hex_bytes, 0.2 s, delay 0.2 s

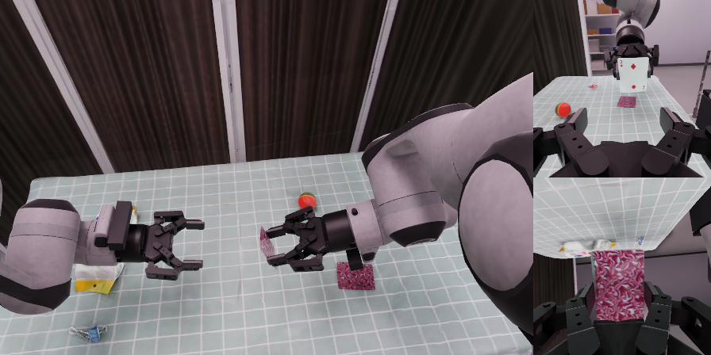R 11 628 369, -94 33 -6, 4 -5 -100, 53. L -140 636 379, 98 17 8, 7 2 -100, 81. Camera 809, -1 75 66, 100 1 0

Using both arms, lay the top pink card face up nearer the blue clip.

7B38068787F272C7F280380B8158C5800800800103
